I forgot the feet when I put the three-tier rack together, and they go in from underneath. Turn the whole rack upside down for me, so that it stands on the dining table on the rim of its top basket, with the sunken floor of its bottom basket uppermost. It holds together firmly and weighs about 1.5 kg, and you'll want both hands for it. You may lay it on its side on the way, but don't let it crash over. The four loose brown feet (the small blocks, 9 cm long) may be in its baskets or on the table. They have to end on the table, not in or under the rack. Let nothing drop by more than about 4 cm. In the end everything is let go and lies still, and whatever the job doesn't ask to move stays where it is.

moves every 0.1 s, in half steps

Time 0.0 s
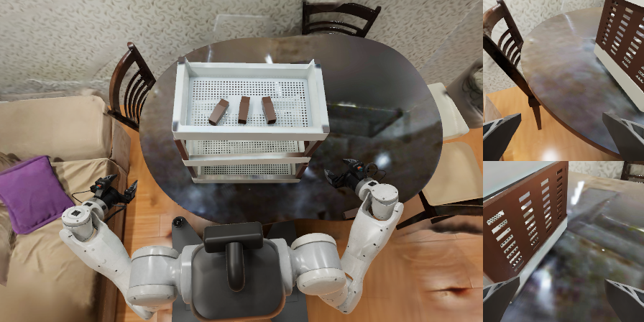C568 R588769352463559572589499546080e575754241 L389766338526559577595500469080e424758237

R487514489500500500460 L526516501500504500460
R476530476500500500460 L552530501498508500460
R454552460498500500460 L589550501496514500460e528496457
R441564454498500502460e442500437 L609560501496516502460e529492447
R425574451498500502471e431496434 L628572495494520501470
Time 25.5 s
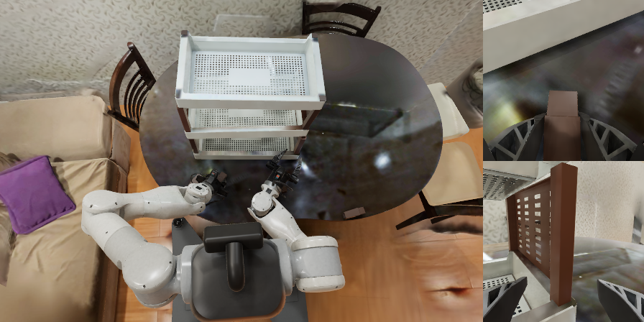C568 R553788371555502584584500445066e563761259 L475811352533576556586500450031e394716295

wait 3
L498500500500500500527
L498500500500500500527
L496472498506508503533
L496444496513518507515
L498420498523536512507
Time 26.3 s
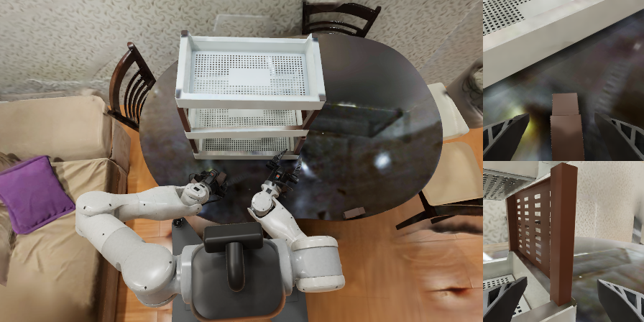C568 R553788371555502584584500445066e563761259 L473804352535574557581507441065e390712293

L500410500530552517500
L500412504534556523500
L503418508538556522500e468460465
L509424505540558522500e472468465
L509428505540554522500
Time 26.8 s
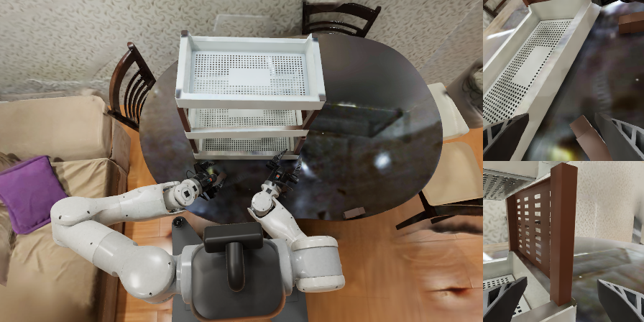C568 R553788371555502584584500445066e563761259 L474784352551564558537544418066e383701286

L515428505543554524500
L519430504543554524500
L522432504544552522500
L525432506548550521500e490482485
L530434503551548523500e493488489
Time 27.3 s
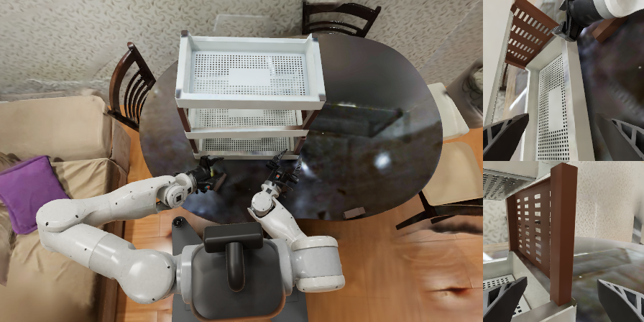C568 R553788371555502584584500445066e563761259 L479768353565554554487578438066e380693282

L535432505551546523500
L545432504553546523500
L549432503556544523500
L558432500558540522500e510492519
L564432502560536522500e515494527
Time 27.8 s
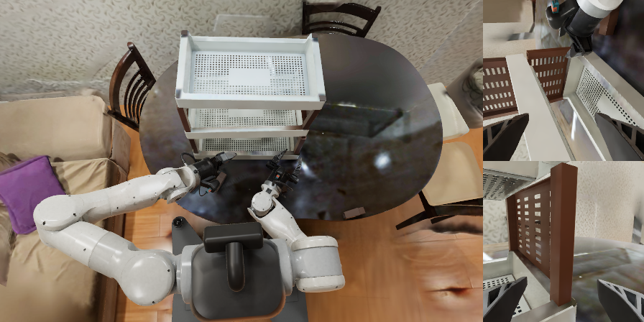C568 R553788371555502584584500445066e563761259 L490752354574542552454589494066e382689286

L577432504562530522500
L585432506563526524500
L597430506565518526500
L605430510567510528500
L620434510565502530500e602480598
